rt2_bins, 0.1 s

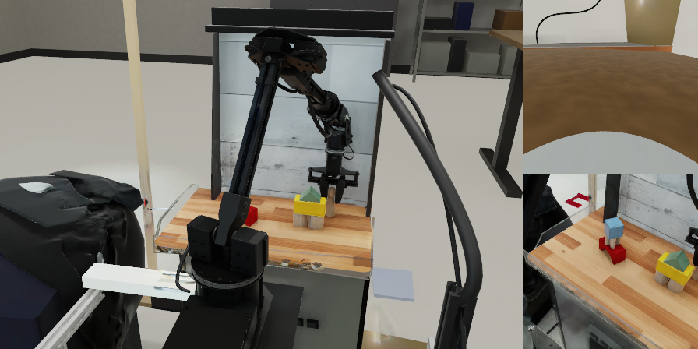R 363 -123 46, -1 0 -100, -4 -100 0, 19. Camera -488 -131 451, 90 16 -39, 18 -98 1

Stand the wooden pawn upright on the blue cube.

0 126 139 136 128 130 128 255
